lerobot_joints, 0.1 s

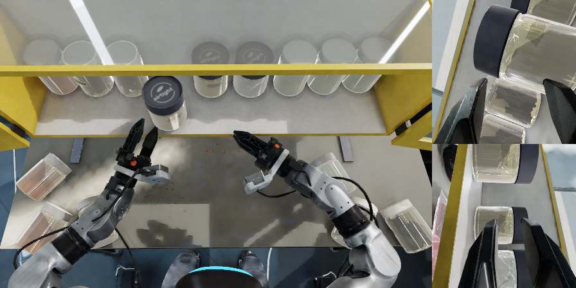R joints -59 -63 46 -1 -15 -22 -2, 365 -23 247, 53 85 6, -9 -1 100, 18. L joints -37 86 -42 -25 -6 12 31, 371 175 251, 91 -32 26, 16 -30 -94, 48. Camera 90 7 805, 41 3 -91, 6 -100 0
{"right_j1.pos": -59.1, "right_j2.pos": -63.2, "right_j3.pos": 46.0, "right_j4.pos": -1.0, "right_j5.pos": -15.0, "right_j6.pos": -21.8, "right_j7.pos": -1.8, "right_grip.pos": 22, "left_j1.pos": -37.0, "left_j2.pos": 85.9, "left_j3.pos": -41.8, "left_j4.pos": -25.0, "left_j5.pos": -6.5, "left_j6.pos": 11.6, "left_j7.pos": 30.8, "left_grip.pos": 59}

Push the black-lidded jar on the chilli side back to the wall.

{"right_j1.pos": -52.2, "right_j2.pos": -72.9, "right_j3.pos": 42.8, "right_j4.pos": -3.7, "right_j5.pos": -12.9, "right_j6.pos": -27.3, "right_j7.pos": -6.9, "right_grip.pos": 22, "left_j1.pos": -35.8, "left_j2.pos": 83.6, "left_j3.pos": -40.7, "left_j4.pos": -30.1, "left_j5.pos": -12.4, "left_j6.pos": 16.8, "left_j7.pos": 33.4, "left_grip.pos": 59}
